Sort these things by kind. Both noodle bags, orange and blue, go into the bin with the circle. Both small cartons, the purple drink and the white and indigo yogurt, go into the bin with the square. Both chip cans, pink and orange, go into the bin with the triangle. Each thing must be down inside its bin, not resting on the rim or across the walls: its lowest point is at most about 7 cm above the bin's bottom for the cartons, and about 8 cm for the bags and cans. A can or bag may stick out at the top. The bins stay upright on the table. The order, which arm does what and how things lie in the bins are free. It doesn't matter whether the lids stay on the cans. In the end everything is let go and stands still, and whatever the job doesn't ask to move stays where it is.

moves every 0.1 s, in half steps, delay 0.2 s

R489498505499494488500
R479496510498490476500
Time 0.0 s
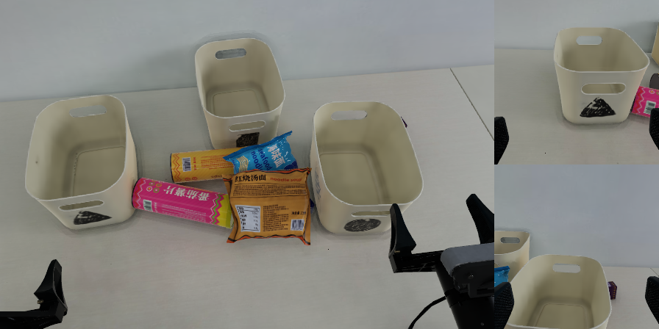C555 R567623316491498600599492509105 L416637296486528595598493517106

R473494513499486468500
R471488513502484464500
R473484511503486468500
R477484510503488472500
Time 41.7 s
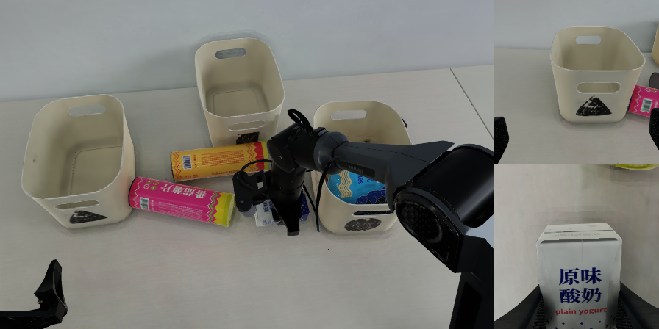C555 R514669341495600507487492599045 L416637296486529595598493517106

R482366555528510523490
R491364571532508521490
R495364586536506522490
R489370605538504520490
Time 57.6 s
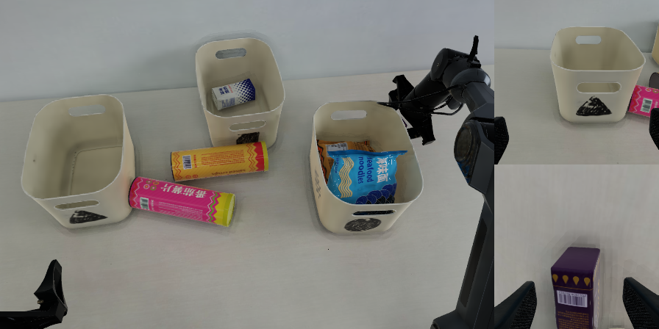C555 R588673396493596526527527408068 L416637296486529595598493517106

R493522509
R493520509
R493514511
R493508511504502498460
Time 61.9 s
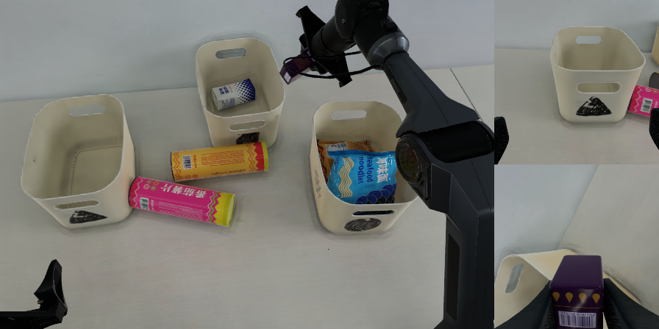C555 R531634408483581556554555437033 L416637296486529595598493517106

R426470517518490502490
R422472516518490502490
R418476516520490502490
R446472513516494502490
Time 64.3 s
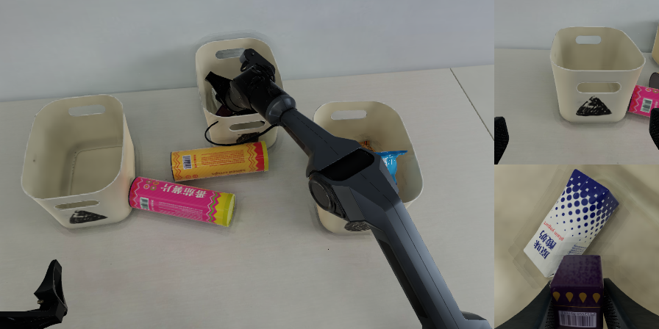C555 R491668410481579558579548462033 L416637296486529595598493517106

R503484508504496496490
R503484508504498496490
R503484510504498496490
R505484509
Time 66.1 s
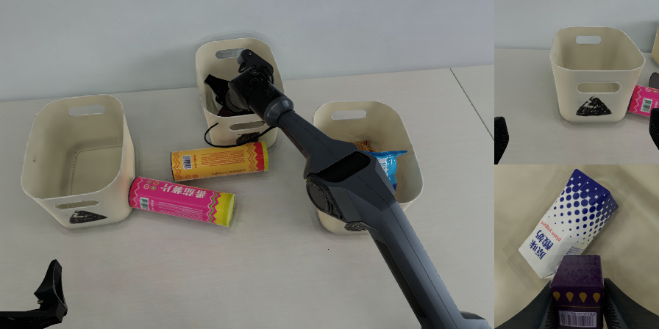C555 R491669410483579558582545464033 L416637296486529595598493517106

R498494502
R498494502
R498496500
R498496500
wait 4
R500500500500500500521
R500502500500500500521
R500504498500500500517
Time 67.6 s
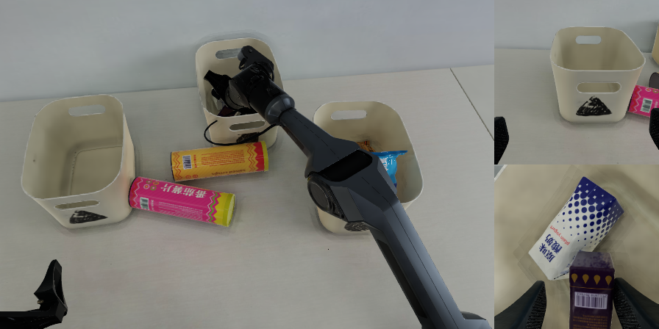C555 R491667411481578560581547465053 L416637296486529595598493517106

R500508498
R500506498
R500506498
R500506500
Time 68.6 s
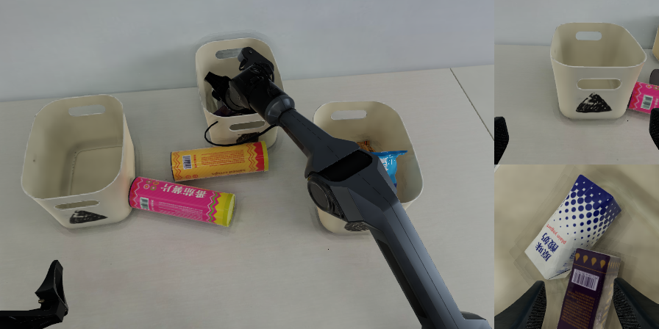C555 R491666411482578560582545466053 L416640297487535593598491518106

R507412491509488491500 L521496548474496463494
R511410487509488491500 L527500551472494461494
R520410480507488491500 L533502552472490463495
R529416473505486488500 L537504552473488465500
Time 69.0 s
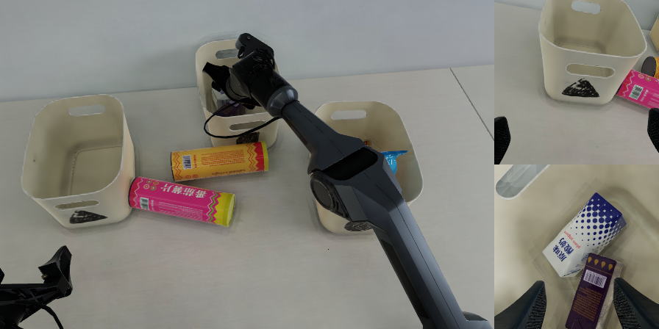C555 R492653410481576562587542474053 L420641304496555583593472523100

R526440479503490490500 L526502539480490478500
R537446474501490490500 L525506533481488484500
R546448464499490490500 L527510533480488484500
R552444459499488488500 L530512537478486482500
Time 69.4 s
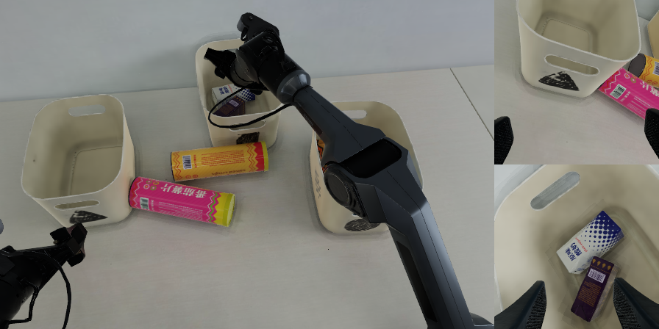C555 R497643406482576562591537480053 L425642310501565576587462532098

R555444455501488492500 L534512538478486482495
R557450451503488494500 L539512536478484482495
R560458448502488496500 L541514536476482483500
R540470464502492498500 L526510525483488490500
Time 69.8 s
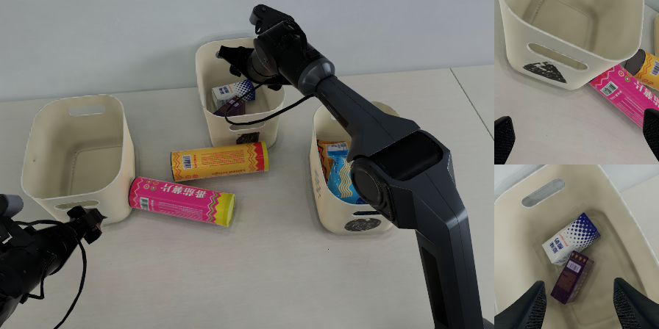C555 R506636399484578561594532485053 L431644316503573568580458542094

R540476462502492498500 L530512525483486490500
R547478454502492498500 L537514528481484490500
R558478445502492496500 L547516533479480486500
R542478462502494498500 L532512523485486490500
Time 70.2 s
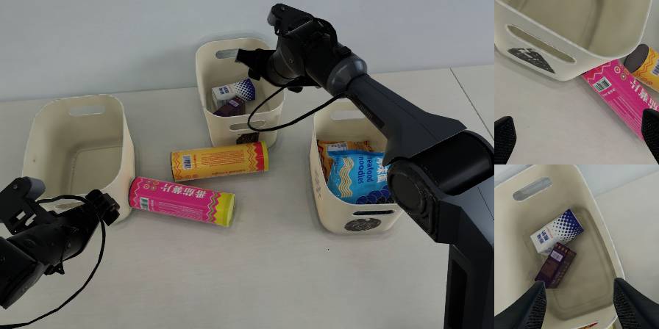C555 R514633392483578560595529489053 L437646321503580560574458553094

R542478462504494498511 L534514522485484490500
R547480454504492498511 L542516524481480490500
R558480443504492498506 L551518531479476488500
R540482460504494500500 L536514522485482492500
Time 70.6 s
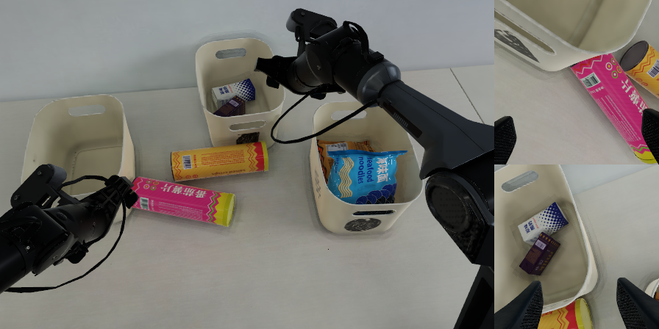C555 R523630384483578560596526493063 L443648325503584553566458562094

R540484460506494499514 L536516520485482492500
R545486454506494499514 L542518522481480492500
R556486443506494497507 L552520527479476490500
R540486460506496499500 L538516518485482492500
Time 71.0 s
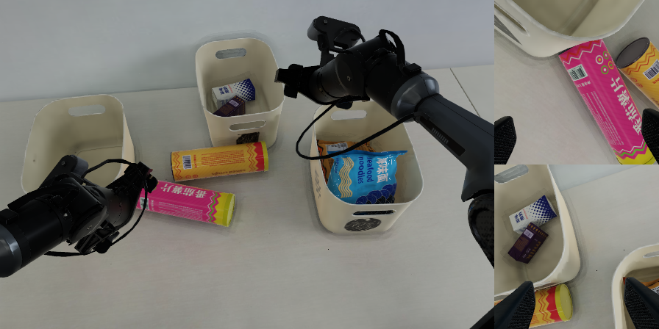C555 R531628377483577561597524497077 L450650330502589546557461572094

R540486458506496499514 L537518516485482492500
R547488452508496497514 L540518518483480492500
R556488441508496497507 L550520525479476490500
R538490460508496499500 L537516516483482492500
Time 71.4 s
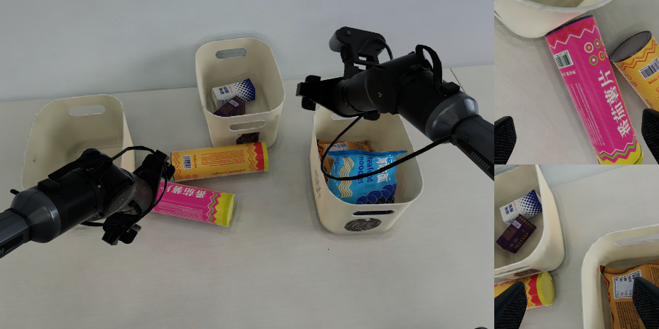C555 R539627369484576563598521500090 L458653335502592540547464580094

R538490458508496497514 L535518514482480494500
R545492452508498497514 L537520514480478494500
R556492441509498495507 L544524519479476492500
R538492458508498497500 L533518509484482494500
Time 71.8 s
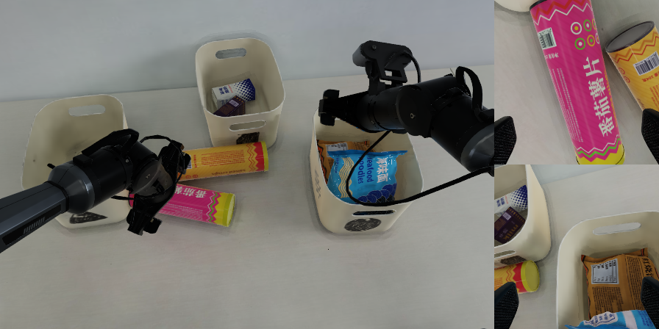C555 R547626361485574565598518502104 L464656339503595532536469588094

R539494456509500495500 L526516505486484495500
R543494450511500493500 L522516504484484494500
R554494439511502491500 L525518509482482494500
R538494458509500493500 L518514504486486497500
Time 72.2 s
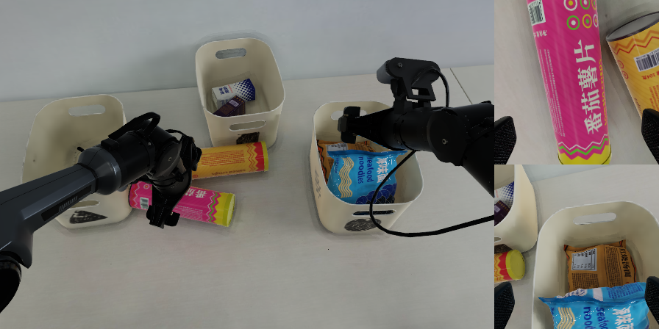C555 R556625351488572569599513503104 L470659342504597525525475593094

R537494455509502493500 L506508499492492499500
R539494452509502491500 L501504494494496501500
R543496448509504491500 L499502494
R539498452507504491500 L498502496
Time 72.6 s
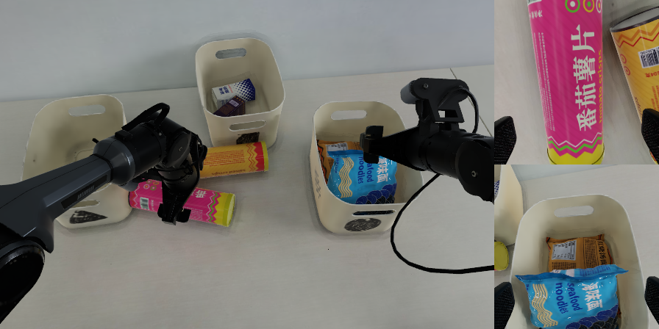C555 R563624344492569572600509503104 L472660343505597522521477595094

R523500468503502494500 L498502496
R517502474502502496500 L498502496
R517502474502502496500
R517504472502502496500
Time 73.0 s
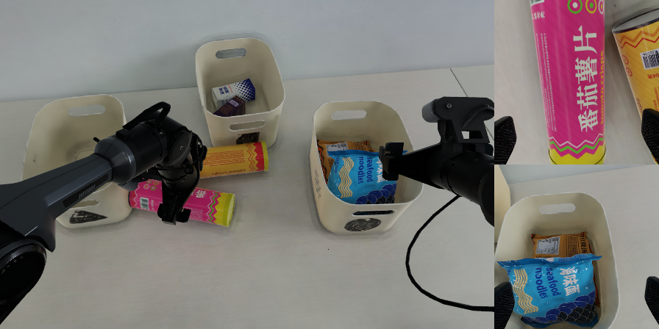C555 R568623338497566575600504501104 L472660343504598521520479596094

R515504475500502496500
R510504479500502496500
R510504481
R510504481500502498500
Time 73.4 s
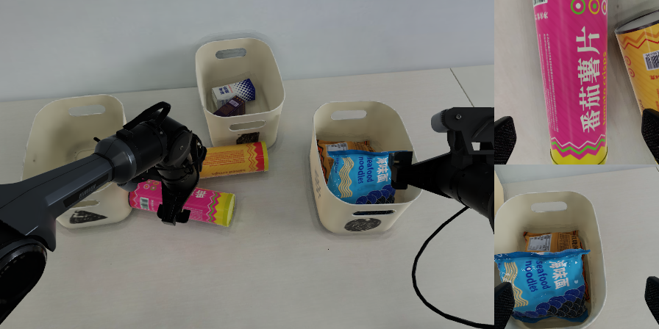C555 R570623335499565576600501500104 L472660343504598520520480596094

R510504481500502496500
R508504483
R505504488
R503504492
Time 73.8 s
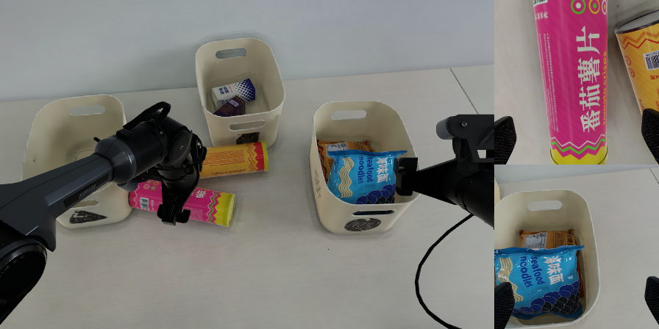C555 R572623333501564577600499499104 L472661342504598520520480596094

R499504494
R499504494
R498504496
R498504496
R498504496
R500504498
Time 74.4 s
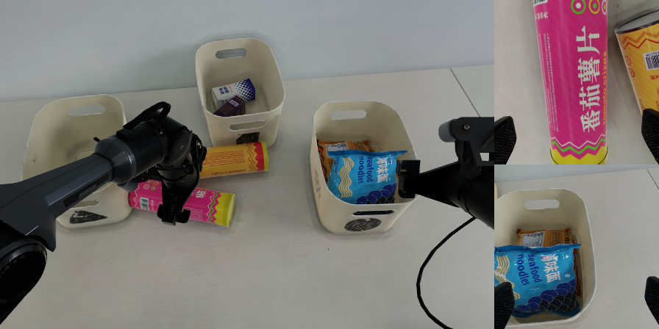C555 R573623332502564577600498499104 L472661342504598520520480596094

R500502498
hold
hold
hold
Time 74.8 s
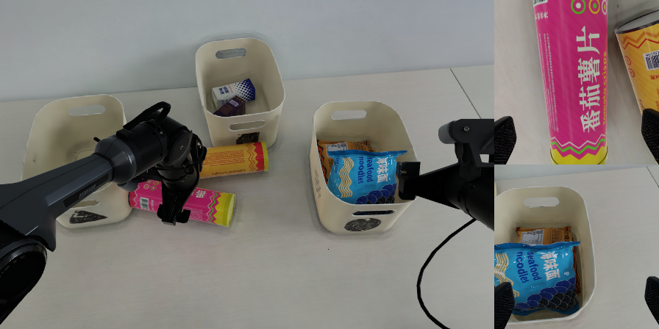C555 R573623332502564577600498499104 L472661342504598520520480596094

L501522506
L503546510
L505558515
L503558514
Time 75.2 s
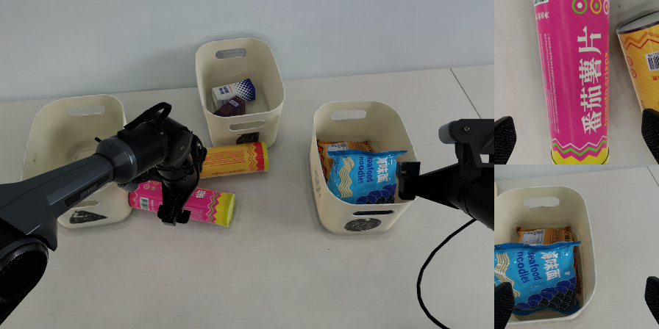C555 R573623332502564577600499499104 L472663343503598519520481596094

L499550512
L497536508
L497530508
L495526506502502498500
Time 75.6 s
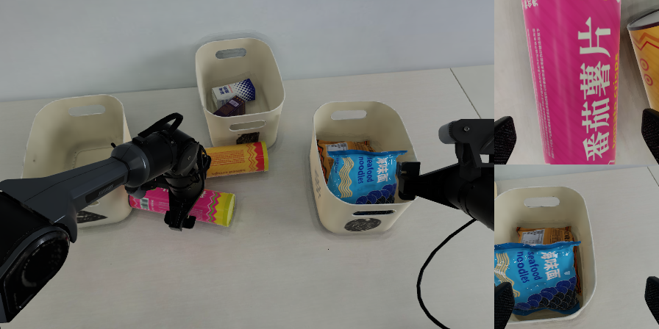C555 R573623332502564577600499499104 L473671344504598519520481596094

L495526506
L495524506
L493524505
L491524505
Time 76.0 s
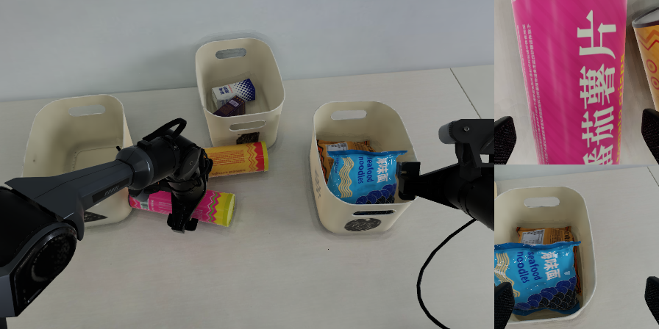C555 R573623332502564577600499499104 L474674345505598519520480596094

L491522505
L492516503502500502460
L492510501502502502460
L492508501502502500460
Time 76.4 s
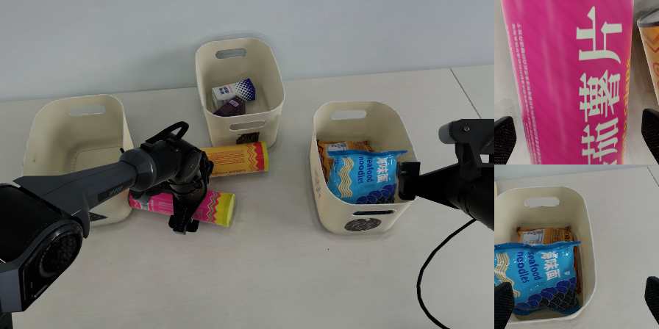C555 R573623332502564577600499499104 L474677345505598519520480596079

L492506501502502500460
L494506501502502502460
L494506501502500502460
L494506501
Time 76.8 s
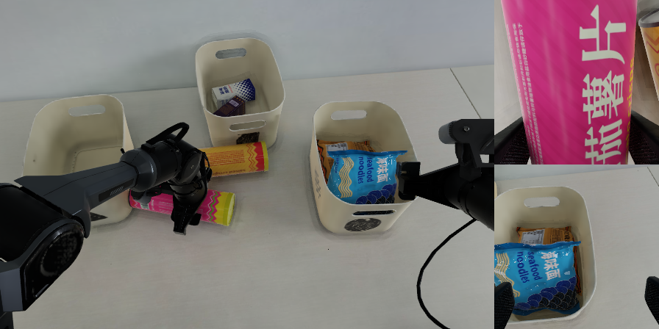C555 R573623332502564577600499499104 L474677346505598520520480596066

L494506499
L494506497
L494506497
L494506497
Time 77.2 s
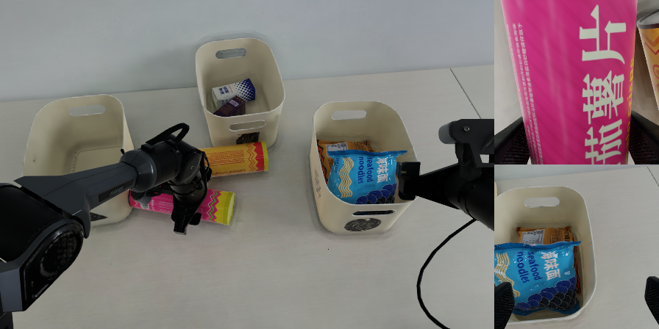C555 R573623332502564577600499499104 L474677346505598520519479596066

L494506497
L494506497
L494506497
L505492490500508504490
L516480481503516508490
L521468474505520511490
L529458469505524511490
L531446469507524509490
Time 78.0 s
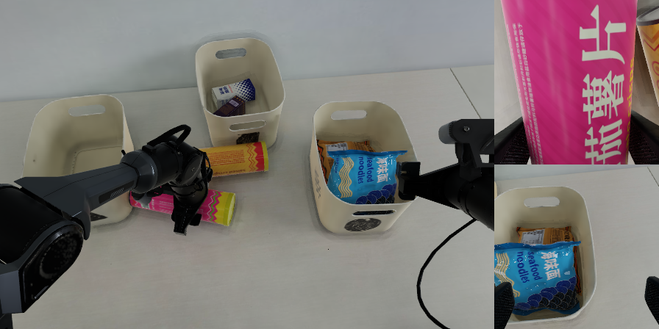C555 R573623332502564577600499499104 L475676344503598521525478594066

L531434471509524507490
L529426469513528507490
L527420467513534509490
L522414464515538508490
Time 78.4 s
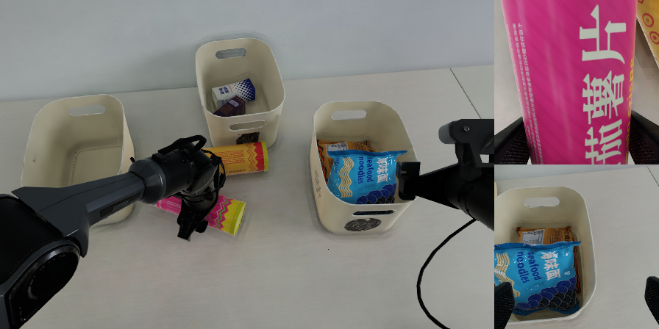C555 R573623332502564577600499499104 L480670339503597525537476590066

L518410466515542508490
L507410469516546504490
L499412474516548504490
L486416482514550501490
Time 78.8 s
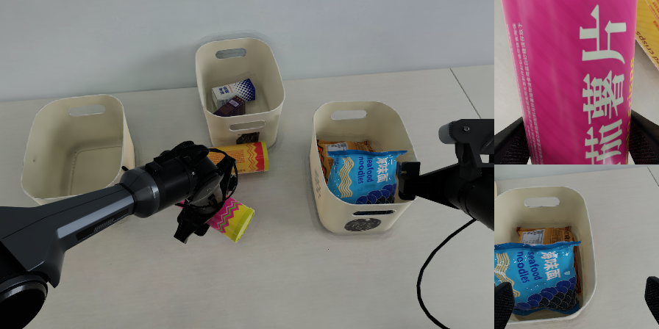C555 R573623332502564577600499499104 L483658334506595531557471577066

L481420488514550497490
L468424501515548495490
L458424514517548494490
L445422531520548496490
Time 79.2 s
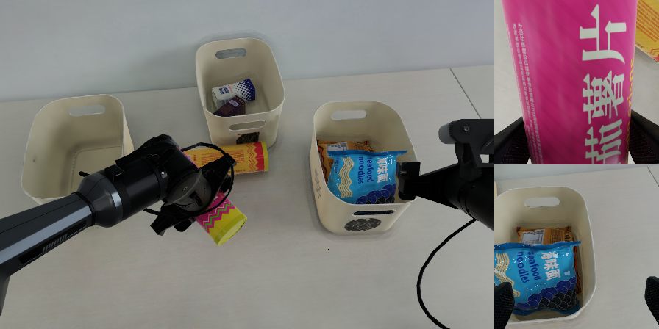C555 R573623332502564577600499499104 L478646331515593533578468554066

L436418540522548498490
L433424544518542500490
L435430544514536501490
L438430542512532501490
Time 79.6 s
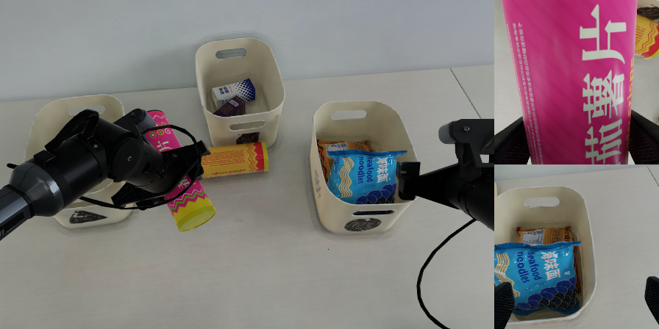C555 R573623332502564577600499499104 L466638337523591535588465532066

L461444528510524499490
L459452528508522499490
L453456531504520500490
L440454540504522502490
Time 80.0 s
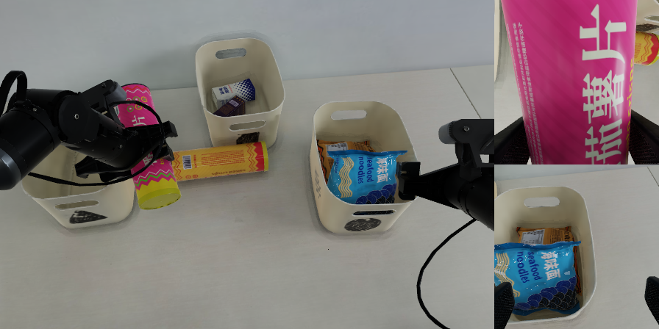C555 R573623332502564577600499499104 L458633342526590534591465521066

L455460532504518500490
L451468529504516500490
L443474530504514502490
L432474533506514503490
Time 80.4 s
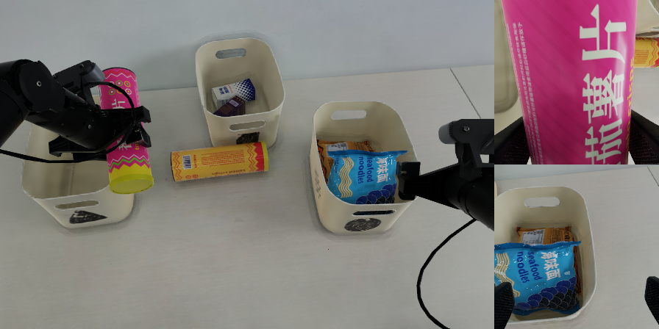C555 R573623332502564577600499499104 L448630347527591531594467513066

L449476527506510503490
L449482525506508505490
L443488526503506506490
L439490526503504506490
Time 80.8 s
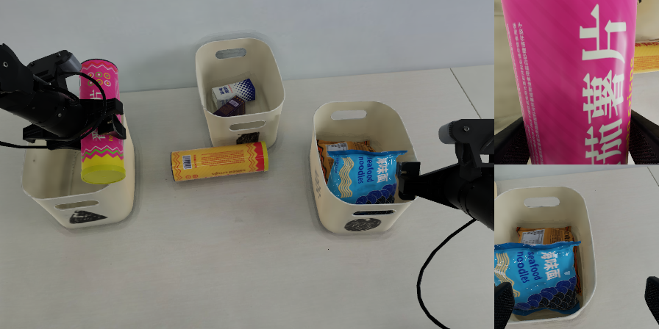C555 R573623332502564577600499499104 L437629351526592530595470508066

L433504525499500510490
L431516523496496516490
L450510517497496514490
L464524515493496511490
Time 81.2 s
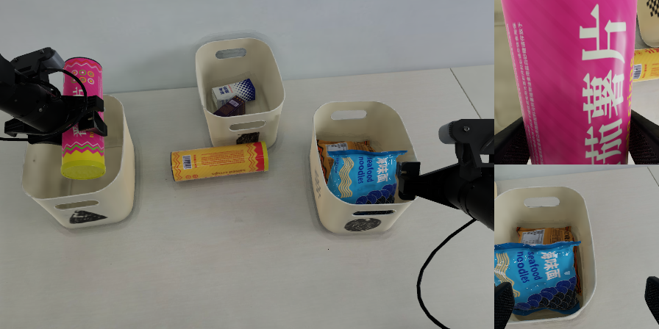C555 R573623332502564577600499499104 L426633355521594528596475510066

L474536516489494509490
L482546514487496507490
L491550511485496505490
L499546510486498503490
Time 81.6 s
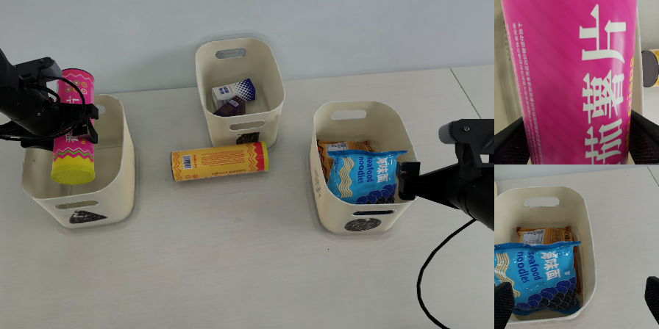C555 R573623332502564577600499499104 L420642356514597520598483513066

L503542510488500501490
L507542511488502499490
L511542509488502499490
L511542507490502497490
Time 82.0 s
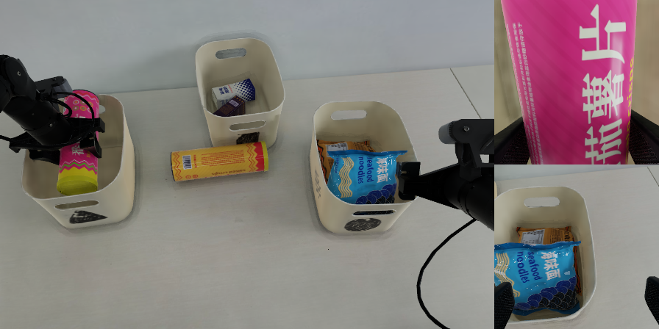C555 R573623332502564577600499499104 L419653357513599511598485516066

L511542507490502497490
L509522509
L509518511498502498490
L509514513500502498490
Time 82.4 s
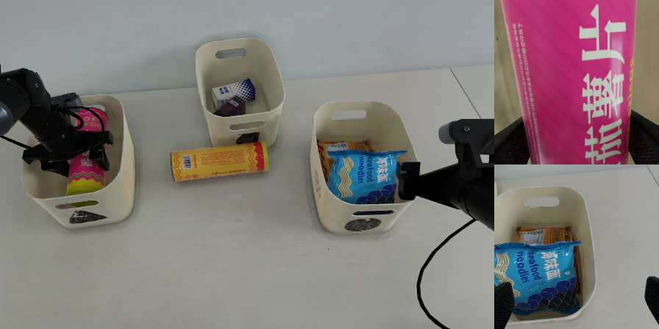C555 R573623332502564577600499499104 L420663356514599502598486517066

L509514515500502498490
L508506517
L508502519
L508498521506500499490
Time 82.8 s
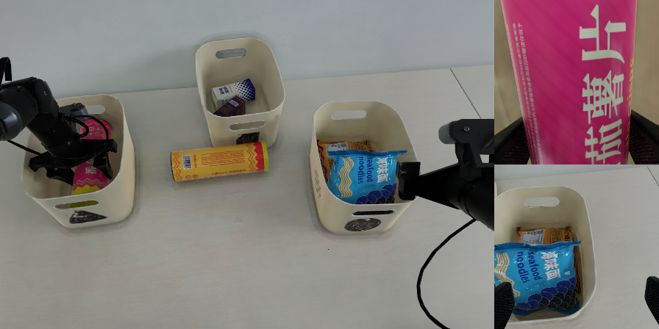C555 R573623332502564577600499499104 L420669355515599497597486517066

L506498521506500499490
L506500519
L506500519
L506500519
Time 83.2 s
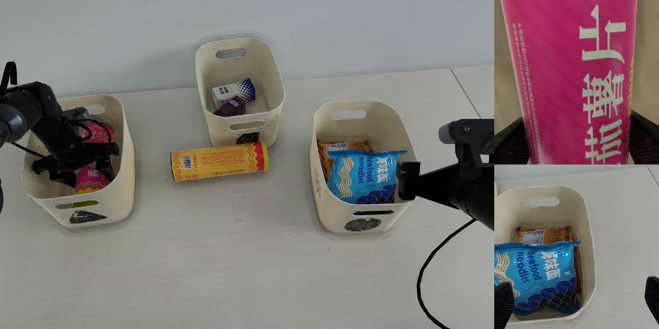C555 R573623332502564577600499499104 L419672356515599497597486518066

L506498517504502498490
L507494515
L507488513
L507482513506502499490
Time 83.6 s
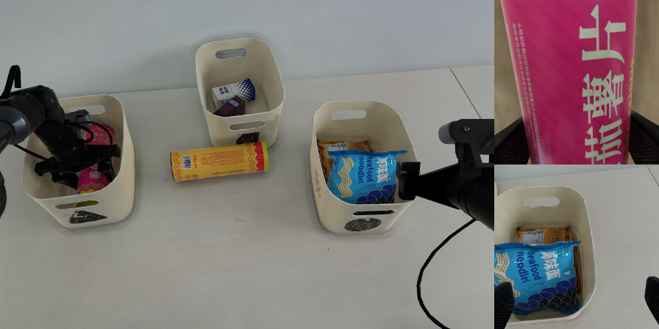C555 R573623332502564577600499499104 L419674356515599497597486518066

L507480515506502499490
L507480513506502499490
L507482513
L507486507
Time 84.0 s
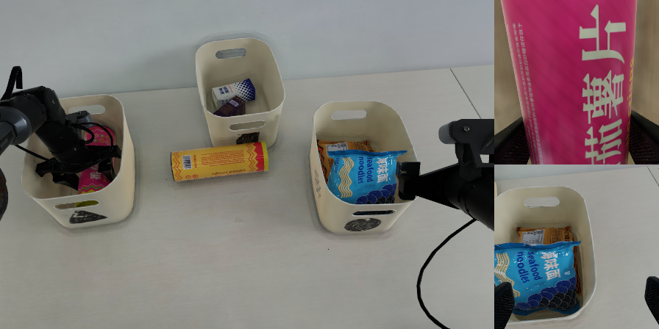C555 R573623332502564577600499499104 L419674357514599498597486518066

L506490505
L504492502
L502494502
L500494500
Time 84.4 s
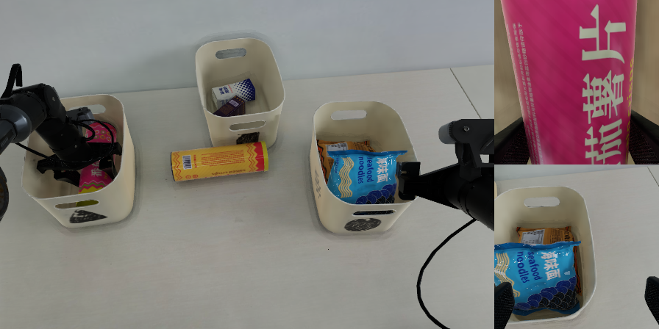C555 R573623332502564577600499499104 L420673358515599499597485517066

hold
hold
hold
hold
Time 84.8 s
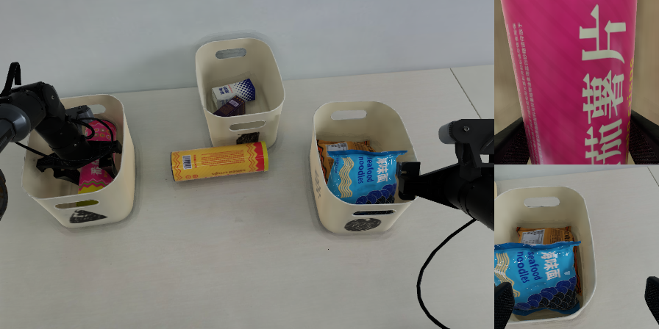C555 R573623332502564577600499499104 L420672358515599500597485517066

hold
L500502498500500500520
L500502498500500500520
L500502498498500500516
L500506496
